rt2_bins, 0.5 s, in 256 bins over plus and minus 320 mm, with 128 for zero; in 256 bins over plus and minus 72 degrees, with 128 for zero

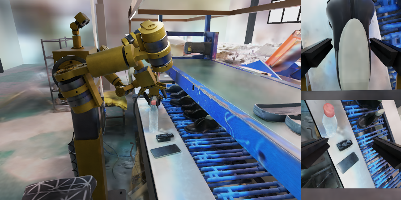R 383 -148 274, 44 32 -84, 87 -38 32, 91. L 452 408 31, 7 41 -91, 98 -19 -1, 82. Camera 204 -1148 644, 13 93 -34, 99 -14 0

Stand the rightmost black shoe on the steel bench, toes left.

0 128 128 128 128 128 128 1 128 128 128 128 128 128 141
